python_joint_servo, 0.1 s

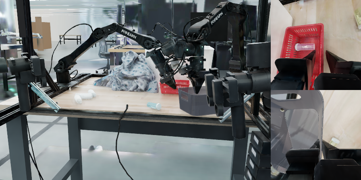R joints 44 102 66 -53 -6 15, -226 -235 66, -10 -4 -99, 88 47 -11, 3. L joints -6 144 120 -36 -13 -1, -49 -139 46, 16 -51 -85, -98 3 -20, 26. Camera -1329 -149 316, 96 15 -22, 16 -99 0
right.servo_j([0.777, 1.772, 1.159, -0.918, -0.105, 0.256])
right.gripper.move(0.003)
left.servo_j([-0.110, 2.513, 2.092, -0.635, -0.224, -0.015])
left.gripper.move(0.026)

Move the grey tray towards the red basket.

right.gripper.move(0.000)
left.servo_j([-0.117, 2.469, 2.082, -0.674, -0.230, -0.022])
